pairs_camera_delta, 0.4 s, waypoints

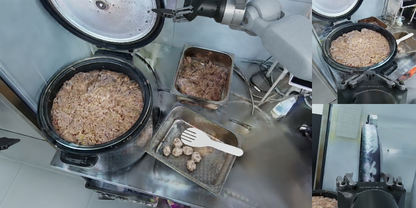R 3 -299 655, -97 -20 11, 22 -90 37, 74. L -369 97 603, 55 -9 83, 68 63 -38, 0. Camera 951, 0 -51 -86

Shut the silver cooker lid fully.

R: position x=-16 y=+55 z=-18 rotation rx=+11.5 ry=+2.2 rz=-2.0 grip=-2 | L: position x=+0 y=+0 z=+0 rotation rx=+0.0 ry=+0.0 rz=+0.0
